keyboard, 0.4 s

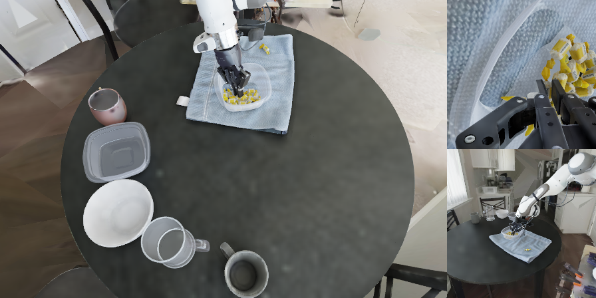R 50 649 536, 26 93 -27, 65 -38 -66, 13. Camera 676, 0 89 45, 100 0 0

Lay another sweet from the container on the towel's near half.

> a1 r44 x13
